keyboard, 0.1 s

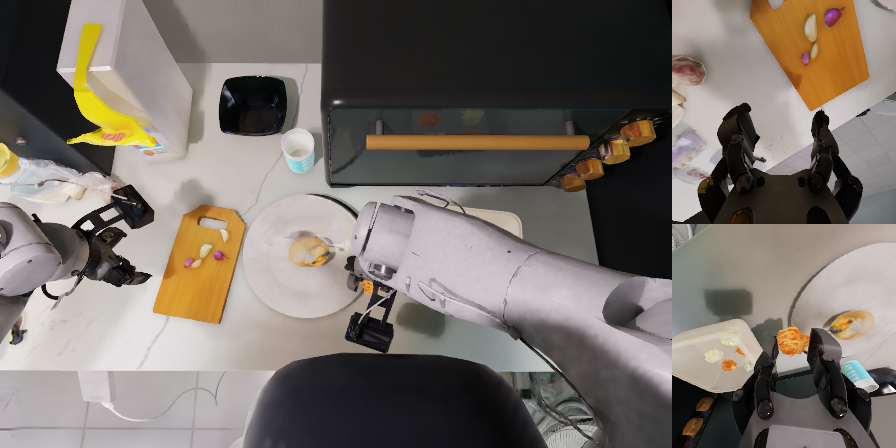R 62 770 128, -6 100 -7, -95 -4 30, 41. L -370 767 164, 15 98 15, 70 0 -71, 76. Camera 877, 0 96 29, 100 0 0

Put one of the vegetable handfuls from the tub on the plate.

R> a25 f9 q2 j1 x3
